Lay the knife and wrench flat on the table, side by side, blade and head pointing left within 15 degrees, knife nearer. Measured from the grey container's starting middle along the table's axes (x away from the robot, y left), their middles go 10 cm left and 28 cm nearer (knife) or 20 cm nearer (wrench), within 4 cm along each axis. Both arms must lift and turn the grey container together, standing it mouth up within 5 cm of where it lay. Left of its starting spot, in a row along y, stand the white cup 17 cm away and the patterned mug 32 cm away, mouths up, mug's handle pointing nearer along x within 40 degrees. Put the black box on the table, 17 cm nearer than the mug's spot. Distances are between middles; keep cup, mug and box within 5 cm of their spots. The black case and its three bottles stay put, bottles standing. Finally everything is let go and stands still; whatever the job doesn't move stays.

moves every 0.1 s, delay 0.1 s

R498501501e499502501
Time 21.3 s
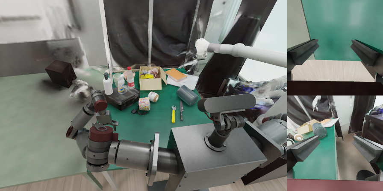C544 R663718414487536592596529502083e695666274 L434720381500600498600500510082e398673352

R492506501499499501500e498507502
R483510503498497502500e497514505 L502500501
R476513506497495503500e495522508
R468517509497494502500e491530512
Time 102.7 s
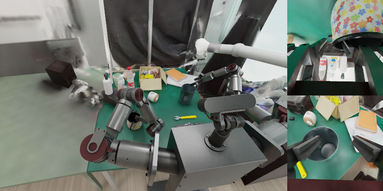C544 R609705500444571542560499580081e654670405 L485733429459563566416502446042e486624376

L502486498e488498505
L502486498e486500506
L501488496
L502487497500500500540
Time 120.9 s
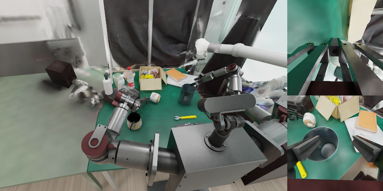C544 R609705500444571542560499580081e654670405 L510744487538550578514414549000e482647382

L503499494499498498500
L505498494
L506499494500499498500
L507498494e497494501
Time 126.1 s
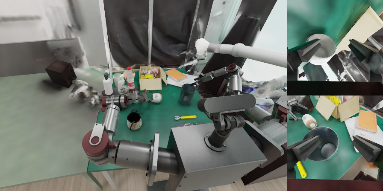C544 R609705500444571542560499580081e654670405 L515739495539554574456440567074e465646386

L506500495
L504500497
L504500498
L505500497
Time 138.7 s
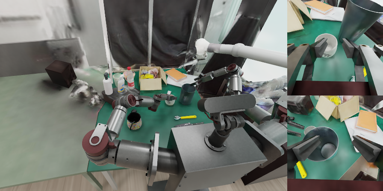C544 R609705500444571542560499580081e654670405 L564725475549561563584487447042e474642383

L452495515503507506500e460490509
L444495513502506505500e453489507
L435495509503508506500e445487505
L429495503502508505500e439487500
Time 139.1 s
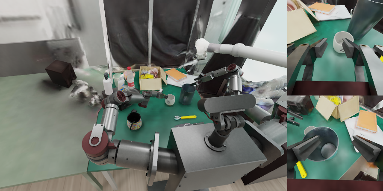C544 R609705500444571542560499580081e654670405 L544724479550563560578497437042e458638386

L426496495502510506500e436487494
L423496487501510506500e432489488
L422500475502513508500e431491481
L426500467501513506500e434493475
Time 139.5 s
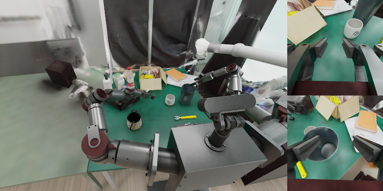C544 R609705500444571542560499580081e654670405 L515722475554566552566505425042e432633383

L433499460499512504500e439495469
L439500455500511504500e443497465
L448500453500511503500e450500463
L454500453500510502500e456502462
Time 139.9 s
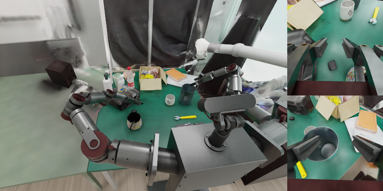C544 R609705500444571542560499580081e654670405 L489723457558570541550509414042e407632371

L462501454500509502500e463503463
L470501460500507501500e471504467
L477501465501506501500e477504471
L484500474500504500500e484504478
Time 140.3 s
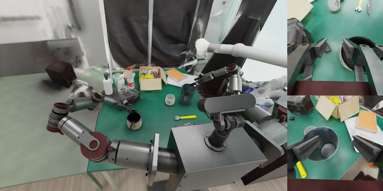C544 R609705500444571542560499580081e654670405 L475724438561572533538511408042e393633358

L490500485e491503487
L496500495e497501495
hold
hold
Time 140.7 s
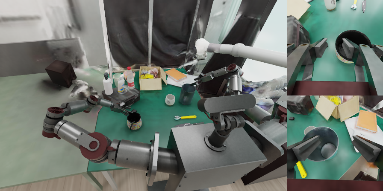C544 R609705500444571542560499580081e654670405 L471724433562572532535510407042e389634353

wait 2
L503505499
L505510499
L505514499
L505515499
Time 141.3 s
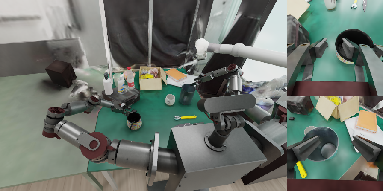C544 R609705500444571542560499580081e654670405 L472726433562572532535511407042e390634353

L504514499
L503514500
L503514500
L503515500
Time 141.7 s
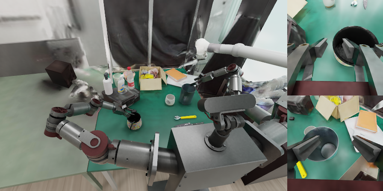C544 R609705500444571542560499580081e654670405 L474731433562571532535511407042e391637355

L502509500500501500460
L500504499500501500460
L500501499500500500472
L500501500500500500491
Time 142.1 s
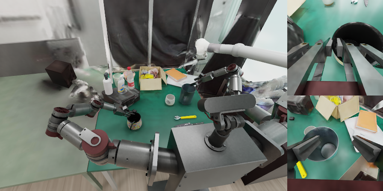C544 R609705500444571542560499580081e654670405 L474734433563571531534511407010e392638356

L500500500500500500492
L500500500500500500492
L500500500500500500492
L500494500
L500488500
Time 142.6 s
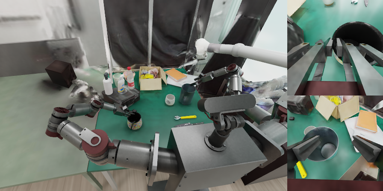C544 R609705500444571542560499580081e654670405 L474734433563571531534511407009e392638356

L500489501
L500488502
L501486501
L501487501
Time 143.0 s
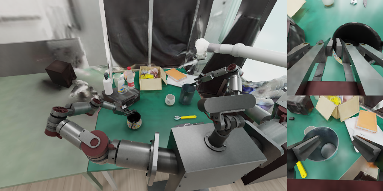C544 R609705500444571542560499580081e654670405 L474731433562572531534511406008e391636356

L500487502
L500486501
L500488501
L500488501
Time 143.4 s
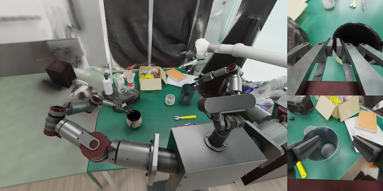C544 R609705500444571542560499580081e654670405 L474726433562572531533511406008e391634355

L500485501
L501487502
L501494502
hold
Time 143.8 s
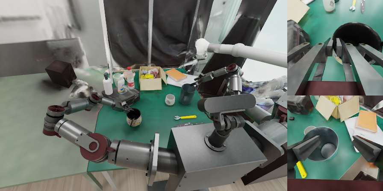C544 R609705500444571542560499580081e654670405 L474722433562572531533512406008e390632354

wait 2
L501501503499499500493e502499503
L502505510497497500493e508497512
L504511519494494501493e517494523
L507515528492492502493e527493532
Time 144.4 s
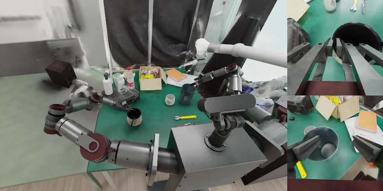C544 R609705500444571542560499580081e654670405 L475723436561573531537508407008e393631357

L511516537492490502493e537493539
L516515545494489502493e546493541
L524512550496489503493e554495541
L532506553497489503493e560498537
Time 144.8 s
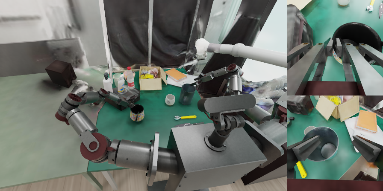C544 R609705500444571542560499580081e654670405 L479729453554578532552500414008e409629372

L541500552500490501493e564501532
L551493548503492500493e565503525
L558486545504494499493e564505519
L562482537505497498493e559507512
